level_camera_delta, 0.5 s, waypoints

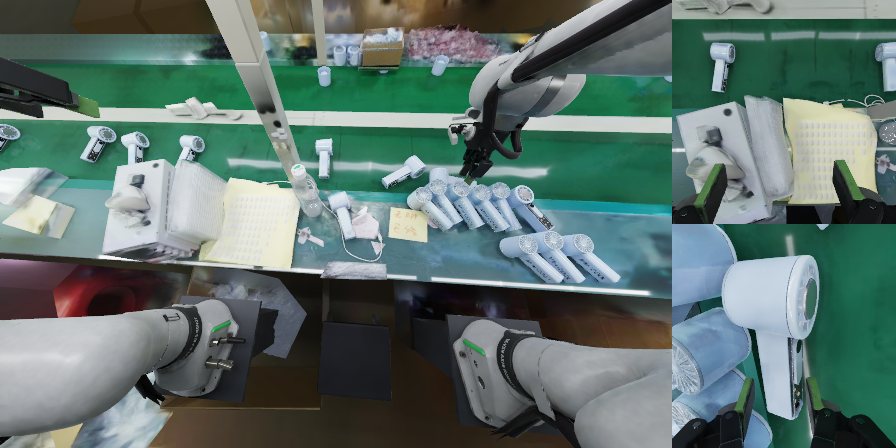R 421 569 376, -6 93 -37, 18 37 91, 50. L -426 208 273, 2 88 48, 100 0 -4, 91. Camera 597, -3 94 35, 100 3 0

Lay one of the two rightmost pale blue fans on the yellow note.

R496528495501501501499
